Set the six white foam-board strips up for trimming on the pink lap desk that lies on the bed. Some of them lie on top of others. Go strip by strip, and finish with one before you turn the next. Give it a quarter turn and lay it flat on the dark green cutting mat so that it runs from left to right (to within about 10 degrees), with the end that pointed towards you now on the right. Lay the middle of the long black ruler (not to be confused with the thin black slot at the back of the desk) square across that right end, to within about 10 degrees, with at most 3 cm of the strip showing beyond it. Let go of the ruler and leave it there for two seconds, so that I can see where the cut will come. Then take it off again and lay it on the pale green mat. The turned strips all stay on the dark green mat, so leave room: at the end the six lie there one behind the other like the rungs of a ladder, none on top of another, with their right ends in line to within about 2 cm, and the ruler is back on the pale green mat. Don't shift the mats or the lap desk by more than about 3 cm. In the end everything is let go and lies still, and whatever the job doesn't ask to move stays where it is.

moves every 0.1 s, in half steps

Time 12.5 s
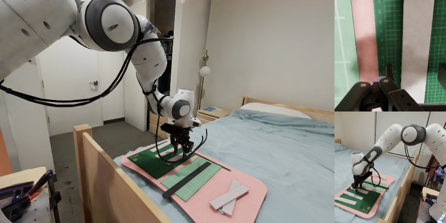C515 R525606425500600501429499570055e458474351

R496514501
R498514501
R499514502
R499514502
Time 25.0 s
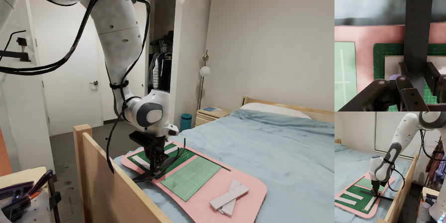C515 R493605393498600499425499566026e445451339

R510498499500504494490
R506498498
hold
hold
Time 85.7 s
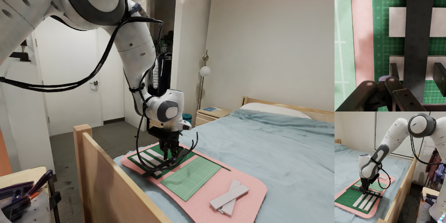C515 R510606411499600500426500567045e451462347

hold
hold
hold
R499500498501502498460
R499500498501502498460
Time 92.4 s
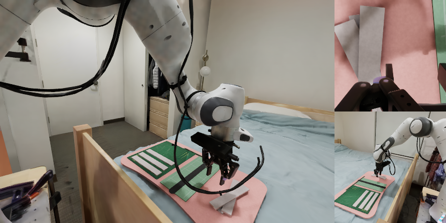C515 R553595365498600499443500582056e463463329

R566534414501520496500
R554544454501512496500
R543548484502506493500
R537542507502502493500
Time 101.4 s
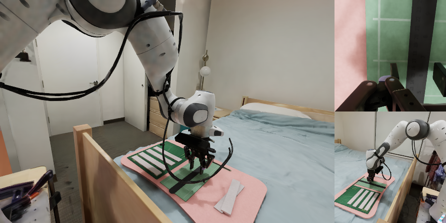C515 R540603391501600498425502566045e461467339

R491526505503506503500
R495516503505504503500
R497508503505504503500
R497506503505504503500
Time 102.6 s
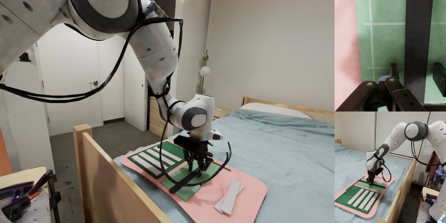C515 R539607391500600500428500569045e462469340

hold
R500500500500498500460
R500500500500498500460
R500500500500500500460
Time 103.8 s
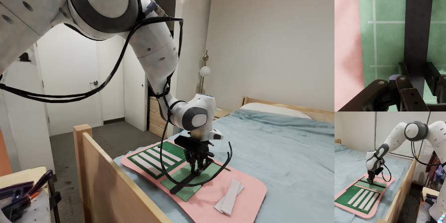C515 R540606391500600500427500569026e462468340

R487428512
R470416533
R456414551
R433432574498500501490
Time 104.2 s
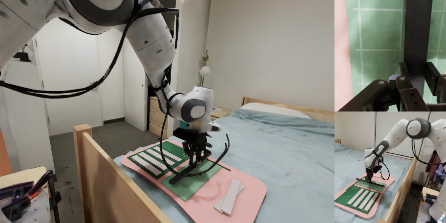C515 R537599398500600501426499567026e459465341

R418454588
R411472592496502501490
R412482588
R431492566496504499490
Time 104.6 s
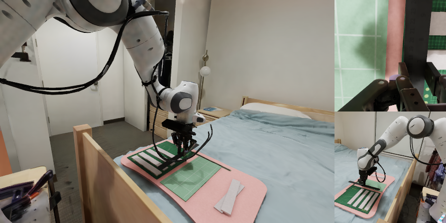C515 R524596415499600502424498565026e454464346

R450500546496504499490
R476516519495506497490
R494532502495506497490
R508540492495506497490
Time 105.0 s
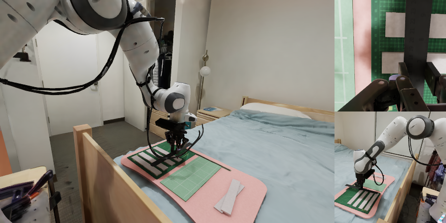C515 R517599420498600501424498565026e452465349

R516544491497506497490
R520536497498506494490
R522528498498506494490
R523514500498506494490
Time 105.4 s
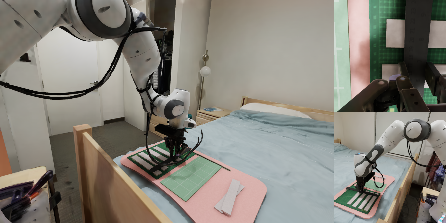C515 R516606419497600500424497565026e454468351

R523504500498506492490
R520500499498506492490
R518500497498506494490
R518500497498504494490
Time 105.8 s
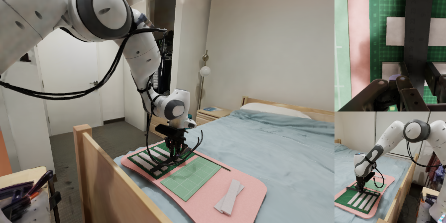C515 R517606420497600501424497565026e454469351

R518500497498504494490
R517500495498504494490
R513500494
R507500496
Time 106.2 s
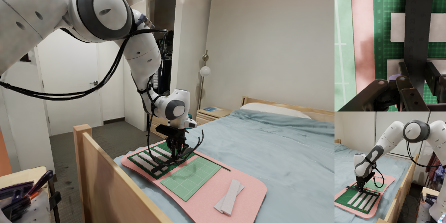C515 R519606420500600500425500567026e454469351

R503500497
hold
hold
hold
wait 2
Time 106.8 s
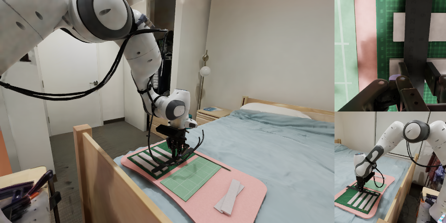C515 R519606419500600500426500567026e454469351

R498500501500500500519
R498500501500500500519
R498492501500500500519
R498484501500500500512
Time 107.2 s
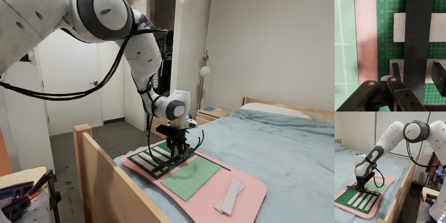C515 R519606419500600500426500567044e454469351

R498466501
R498450501
R496434499
R493424496
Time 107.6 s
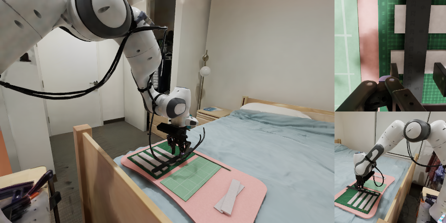C515 R521602420502600501426500567045e454468350

R487428491
R482438488
R478456487
R475470486497500505500
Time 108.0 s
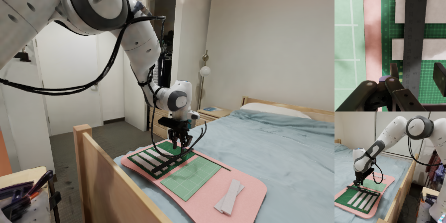C515 R522596421502600501426501567045e452465349

R475480486497500505500
R475484486497500505500
R475482486497500505500
R475482486497500505500
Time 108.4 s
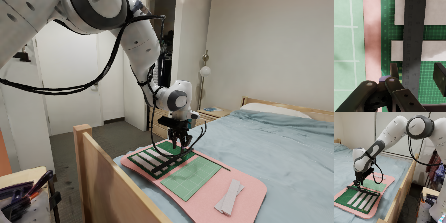C515 R522596421502600501426501567045e452465349

R478482489
R485484492
R490490494
R495496497
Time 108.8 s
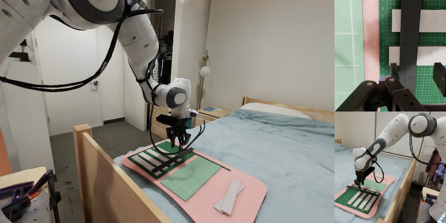C515 R519593419501600500425501567045e451462348

hold
R501506502
R501506504
R503504505
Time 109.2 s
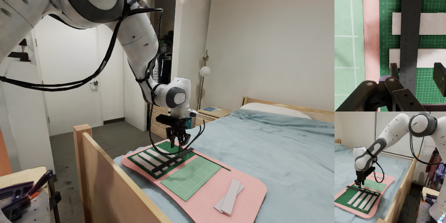C515 R519593418500600499426501567045e450462347

R503504505
R504504507
R504504507
R503504505
R503504505
R503504505
R503504505
R503504505
R505502505
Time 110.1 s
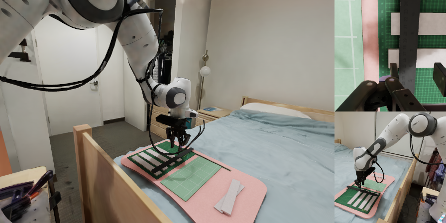C515 R519593419500600500426500567045e451462348

R505502505
R503502503
hold
hold
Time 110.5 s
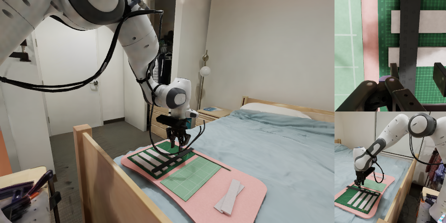C515 R519594419500600500426500567045e451462348

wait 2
R500508500
R500516500
R500534500
R499548498
R501556498
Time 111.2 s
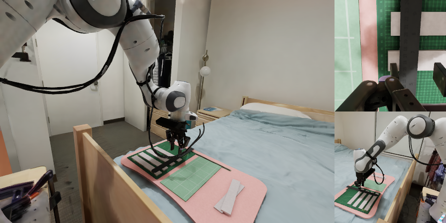C515 R519597419500600500426500567045e452464348

R503558497
R506548498
R508536498
R508522498
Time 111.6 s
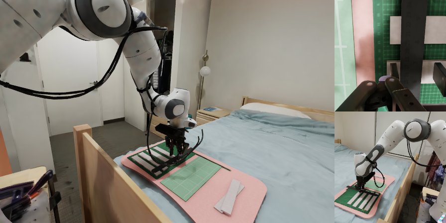C515 R518605419499600500426499567045e454468350

R510510497
R509502495
R507500496
R507500494
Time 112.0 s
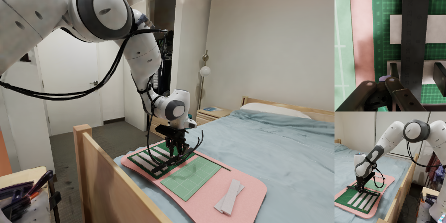C515 R518606419499600501426499567045e454469351

R507500494
R505500495
R503500497
hold
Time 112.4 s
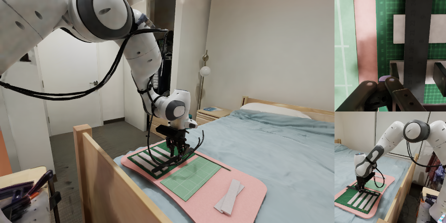C515 R519606419500600500426499568045e455469351

hold
hold
R499500498498498499460
R499502498498498501460
R501502498500498500460
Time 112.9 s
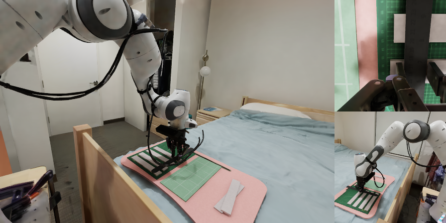C515 R519606419500600500426500567033e454469351

R499502498500498500467
R498502499500498500474
R498502499500498500474
R498502499500500500474
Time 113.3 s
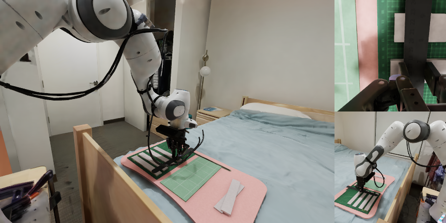C515 R519606419500600500426500567026e454469351

R498504499
R498490499
R498476499
R504454491
R508432483
R534422447
R553420411
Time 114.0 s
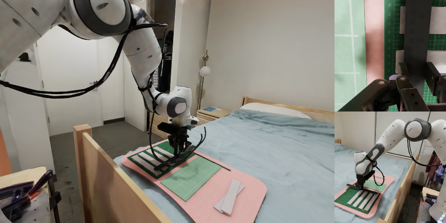C515 R523601417502600501425501567026e454467349

R573436371497504505490
R585454347497506505490
R569478365499506504490
R550496393500504506490
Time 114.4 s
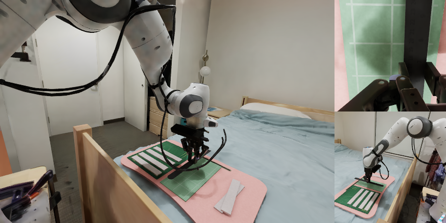C515 R538597397502600499427502568026e458464341

R517514441502502506490
R498528478
R488536501
R488542509
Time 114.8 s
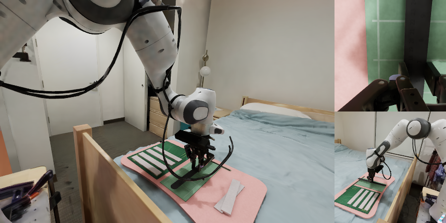C515 R539602391500600498427502568026e460466339

R492536510
R497528511
R501512510
R503502510
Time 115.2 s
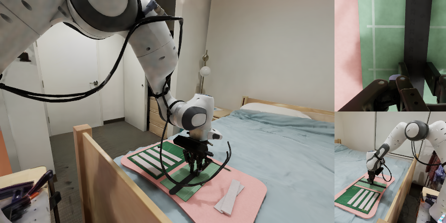C515 R539606391500600498426501568026e462468340

R503500510
R503500510
R503500510
R503500510
R503500510
R503500510
R502500508
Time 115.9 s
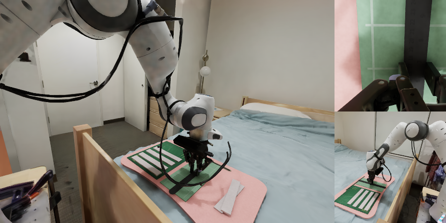C515 R539606391500600500427500568026e462468340

R502500506
R502500506
hold
hold
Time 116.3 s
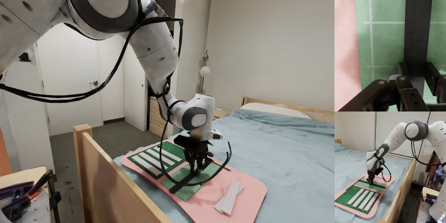C515 R539606392500600500427500569026e462468340

hold
hold
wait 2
R498500499498500501518
R498498499498500501517
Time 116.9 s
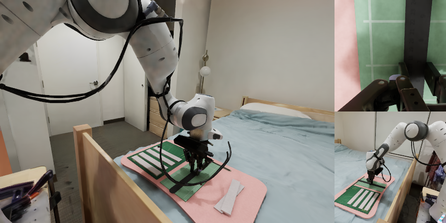C515 R539606392500600500427500569030e462469340

R498486499498500501517
R499474496498500501511
R505450486
R508430475
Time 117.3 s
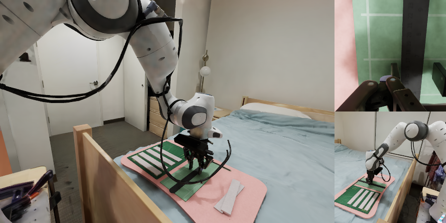C515 R540605394501600501427500568044e462468340

R524422442499496502500
R538420409497492503500
R559440372497490503500
R569460349497488505500
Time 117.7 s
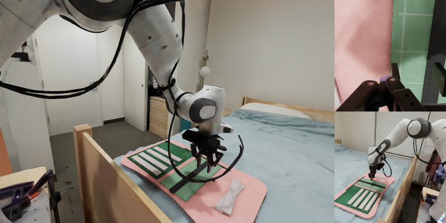C515 R548597384502600501424501565044e462465335

R575484341497486505500
R576500345499484504500
R567518370499486504500
R559536395499488504500
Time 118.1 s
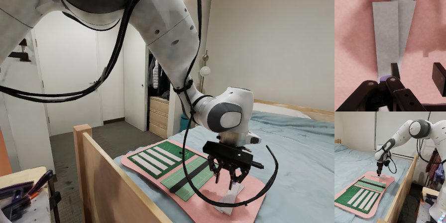C515 R559596363502600500420501561044e466465326

R537544436499490504500
R520546468499494504500
R510538489
R505526497
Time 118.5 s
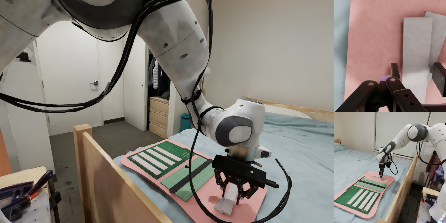C515 R563604355500600500418500558044e471471324

R503512497
R505504497
R503496497
R503496495
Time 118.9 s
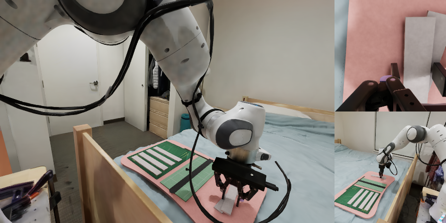C515 R564606355500600500418500558044e472473324

R501496496
R501496496
R501496496
R501496496
R501496496
R501496496
R501496496
R501496496
R499498496
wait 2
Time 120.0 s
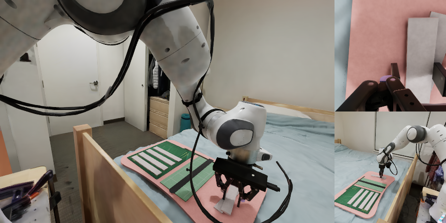C515 R564606354500600500418500557044e472473324

hold
hold
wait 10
R498498499500500500460
R498498499500500500460
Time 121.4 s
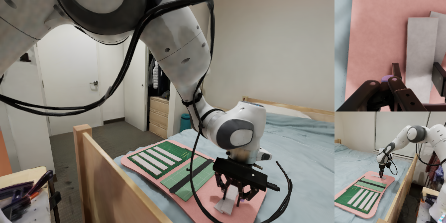C515 R564606355500600500418500557036e472473324

R498498499500500500460
R498500499500500500469
R499500498500500500470
R500502500500500500470
R500488500500500500470
R500476500
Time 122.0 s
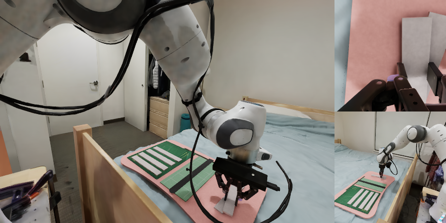C515 R564605354500600500418500557030e472473324

R496452507500496500490
R492434515500492500490
R473432545501476502490
R453438571499462502490
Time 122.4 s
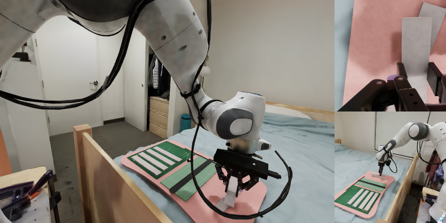C515 R564597358502600501415501552030e469468324

R434460603499446504490
R421480623497436503490
R416494634497428503490
R417500636497426503490
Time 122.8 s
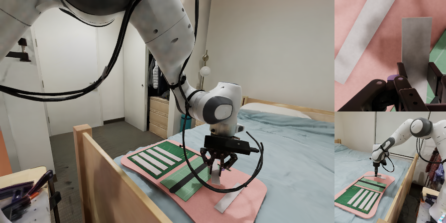C515 R554593375501600501404501527030e465464327

R420502635497424503490
R426500632496424501490
R430500631496424501490
R432502632496424501490
